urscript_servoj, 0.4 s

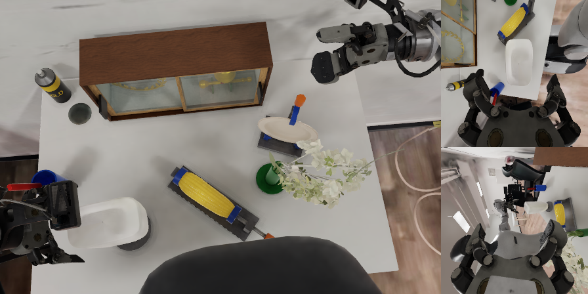R joints 7 -37 9 -66 74 7 79, 494 -169 430, 0 99 -17, 5 -17 -98, 120. L joints -33 13 13 -131 -11 -54 -68, 268 260 309, 13 -55 -83, -99 -14 -7, 120. Camera 188 12 975, 28 -3 -96, -9 -100 0
servoj([0.1274, -0.6484, 0.1578, -1.1525, 1.2894, 0.1216, 1.3784]) # right
rq_move(2) # right
servoj([-0.5832, 0.2220, 0.2256, -2.2780, -0.1988, -0.9431, -1.1817]) # left
rq_move(1) # left

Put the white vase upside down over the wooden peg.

halt
